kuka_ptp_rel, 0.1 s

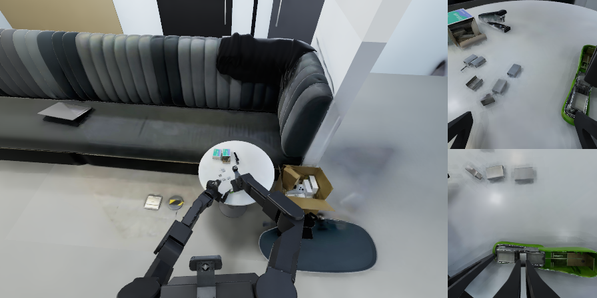R joints -64 25 80 -59 -82 -12 56, 596 -149 40, 25 23 -94, 35 -93 -14, 4. L joints 38 2 -35 48 15 -14 -16, 615 -68 20, 69 -59 -41, -66 -75 -5, 99. Camera -50 -46 1229, 62 -3 -78, -5 -100 0

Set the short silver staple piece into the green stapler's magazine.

R: PTP_REL {A1 0.01, A2 -0.01, A3 -0.03, A4 -0.01, A5 0.02, A6 -0.03, A7 0.05}
R: GRIP(0.0)
